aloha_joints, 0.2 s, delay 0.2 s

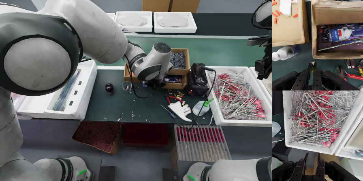R joints -14 14 -12 -107 -14 101 -37, 435 -593 236, -42 -11 -90, 26 -97 0, 25. L joints -23 34 -17 -113 23 149 -53, 481 -98 38, 9 -2 -100, -7 -100 1, 10. Camera 53 -13 702, 52 4 -85, 4 -100 -2
[-0.407, 0.589, -0.301, -1.981, 0.408, 2.595, -0.933, 0.11, -0.242, 0.248, -0.217, -1.875, -0.247, 1.762, -0.640, 0.28]

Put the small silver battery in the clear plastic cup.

[-0.217, 0.384, -0.372, -2.144, 0.264, 2.518, -0.700, 0.00, -0.242, 0.248, -0.217, -1.875, -0.247, 1.762, -0.640, 0.29]
